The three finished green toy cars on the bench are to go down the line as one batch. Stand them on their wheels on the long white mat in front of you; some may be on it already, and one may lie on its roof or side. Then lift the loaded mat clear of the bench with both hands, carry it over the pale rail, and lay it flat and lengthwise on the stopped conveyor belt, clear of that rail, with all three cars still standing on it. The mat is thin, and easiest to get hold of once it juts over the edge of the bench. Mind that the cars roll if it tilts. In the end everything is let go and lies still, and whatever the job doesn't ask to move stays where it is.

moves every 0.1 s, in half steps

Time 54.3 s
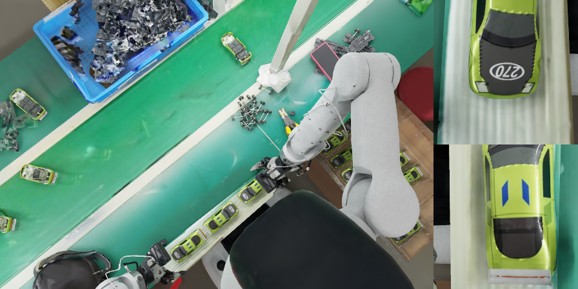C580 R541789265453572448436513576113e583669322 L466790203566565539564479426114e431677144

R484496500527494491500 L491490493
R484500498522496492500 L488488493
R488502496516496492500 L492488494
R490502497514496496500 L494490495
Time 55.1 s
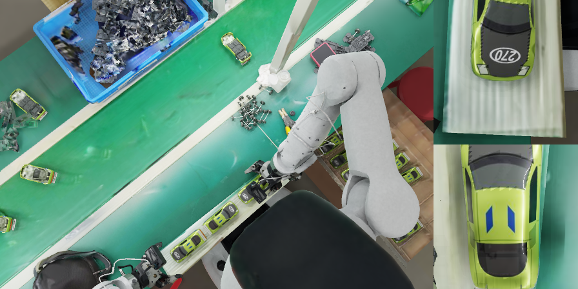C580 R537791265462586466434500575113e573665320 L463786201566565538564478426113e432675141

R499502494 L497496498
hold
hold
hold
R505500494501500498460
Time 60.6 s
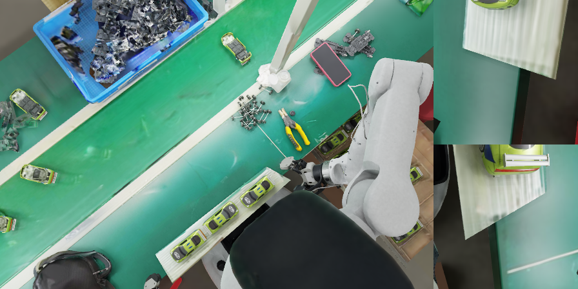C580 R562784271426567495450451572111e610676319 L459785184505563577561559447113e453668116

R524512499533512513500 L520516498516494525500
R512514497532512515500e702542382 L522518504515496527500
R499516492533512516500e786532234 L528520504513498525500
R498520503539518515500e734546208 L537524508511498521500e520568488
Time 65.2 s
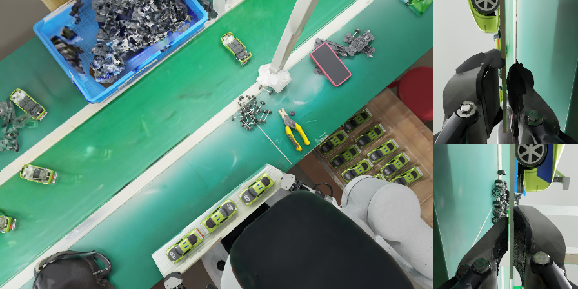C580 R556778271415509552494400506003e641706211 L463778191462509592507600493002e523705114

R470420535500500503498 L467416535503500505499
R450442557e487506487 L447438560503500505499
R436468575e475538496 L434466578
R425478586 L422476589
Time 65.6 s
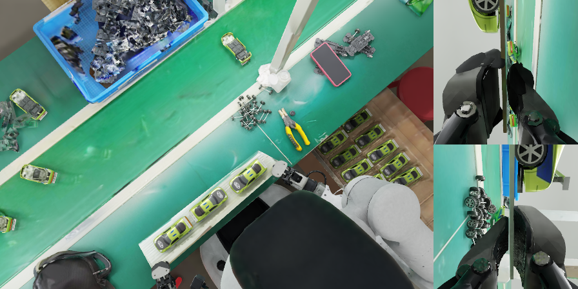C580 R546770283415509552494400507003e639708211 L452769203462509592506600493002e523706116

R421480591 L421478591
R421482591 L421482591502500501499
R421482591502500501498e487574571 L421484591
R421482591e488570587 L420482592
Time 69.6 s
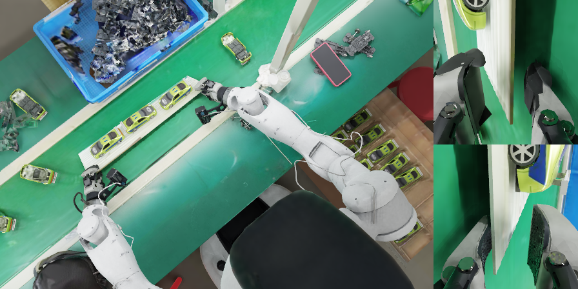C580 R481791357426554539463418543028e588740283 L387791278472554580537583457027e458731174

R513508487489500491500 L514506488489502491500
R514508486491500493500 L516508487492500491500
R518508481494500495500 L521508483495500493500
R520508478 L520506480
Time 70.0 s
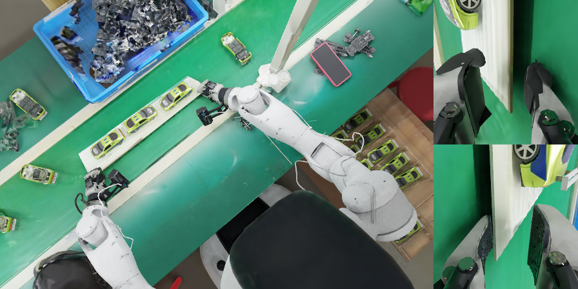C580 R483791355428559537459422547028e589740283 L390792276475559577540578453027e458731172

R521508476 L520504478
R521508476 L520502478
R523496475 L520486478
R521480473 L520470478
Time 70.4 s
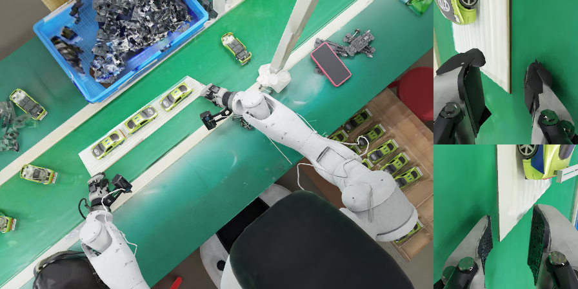C580 R487790351428560537459422547028e595741279 L394790271475560576541578452027e461732165

R522456472 L521448476e505496448
R528446468 L527438473e509494441
R535430459502500501500 L537426463502502504500
R541422451503500502500 L543416455505502504500
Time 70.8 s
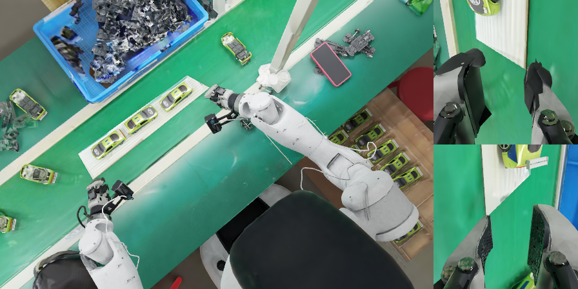C580 R493777345428559537460421547028e602742275 L399777265475559577540579453027e463732154

R541422448502498504500e564492479 L544414453505502504500
R541424451502498504500e564488487 L540416455505502504500
R535442462 L533436465
R525458469502500501500 L525452471503500502500e507480455
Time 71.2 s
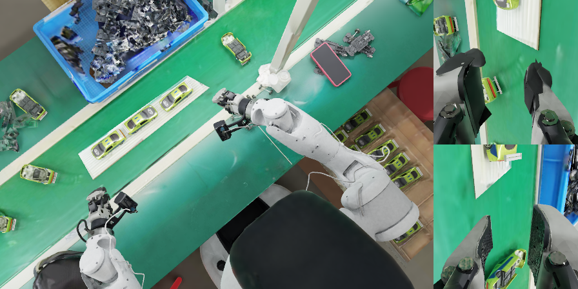C580 R499763337427556538461419545028e611741272 L405764257474556578538581455027e468730144

R514484483 L516476487e499484472
R506500489e516492505 L509492495
R504508495e513492510 L506500499
R502506497 L504500501
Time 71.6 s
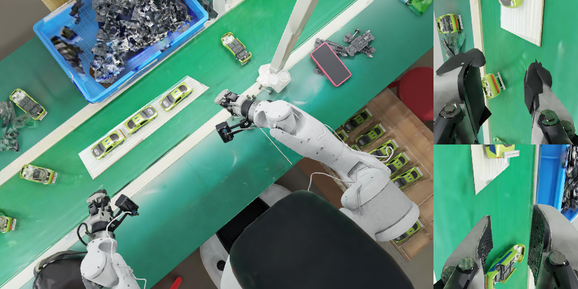C580 R501760336427556539462419545028e614740272 L406760256473556579538581456027e468728140

R500504497
R498504496
R498504496
R500504497
R501504496
R501504496
R501506496
R501506496
R501506496
R501506496
R501506496
R501506496
R500506497
R501504498
hold
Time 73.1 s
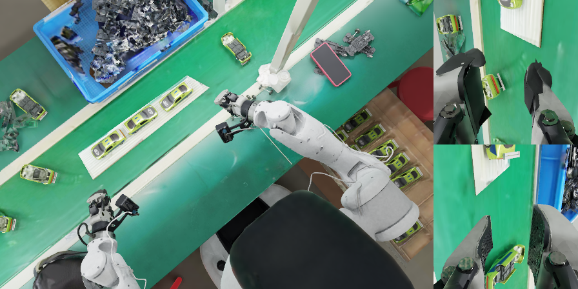C580 R501761335427556538462419545028e614740272 L407760256474555579538581456027e468728140

hold
hold
hold
hold
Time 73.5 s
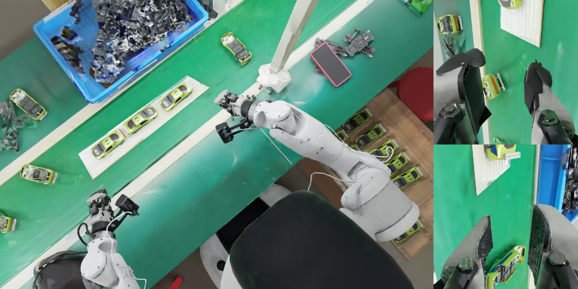C580 R501761335427556538462419545028e614740272 L407760256474555579538581456027e468728140

hold
hold
hold
hold
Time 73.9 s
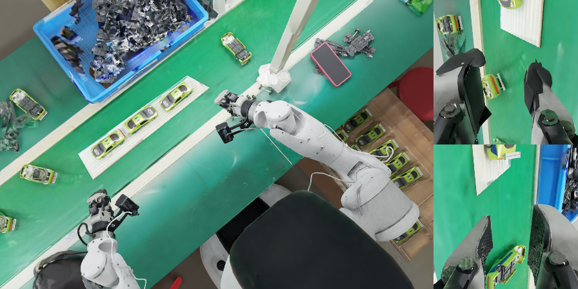C580 R501761335427556538462419545028e614740272 L407760256474555579538581456027e468728140

hold
hold
hold
hold
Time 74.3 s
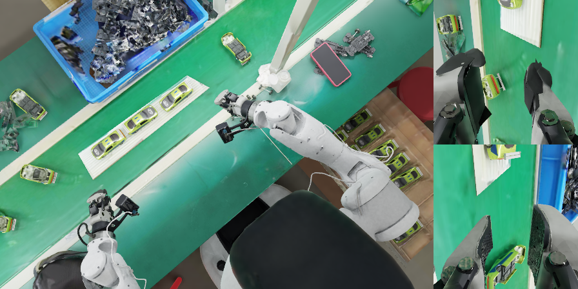C580 R501761335427556538462419545028e614740272 L407760256474555579538581456027e468728140

done
